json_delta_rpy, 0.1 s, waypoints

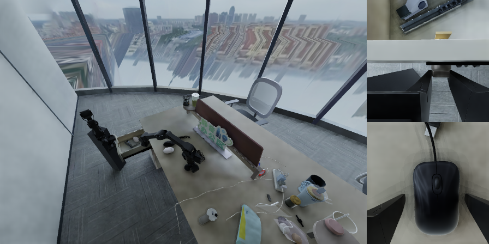R -96 -804 21, 10 -8 -99, -69 -72 -1, 78. L -34 102 -142, 31 -24 -92, -66 -75 -3, 18. Camera -640 -915 991, 72 23 -66, 31 -95 0

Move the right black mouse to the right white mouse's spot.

{"right": {"position": {"x": -1.0, "y": 0.3, "z": 5.1}, "rotation": {"roll": -0.1, "pitch": -0.1, "yaw": 0.0}, "grip": 0.97}, "left": {"position": {"x": 0.1, "y": 0.1, "z": 0.0}, "rotation": {"roll": 0.0, "pitch": 0.0, "yaw": -0.1}, "grip": 0.14}}
